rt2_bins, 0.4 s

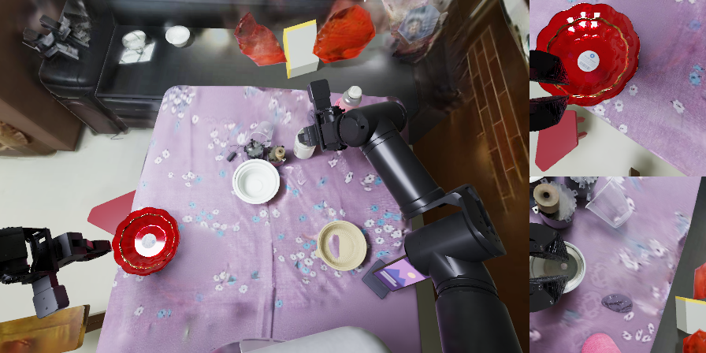R 629 -79 102, 40 14 -90, 34 -94 1, 17. L 223 461 116, 8 -15 -99, -49 85 -17, 12. Camera 208 22 887, 33 3 -94, 9 -100 0

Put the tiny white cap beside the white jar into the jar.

0 128 129 130 129 127 128 209 128 128 128 128 128 128 222
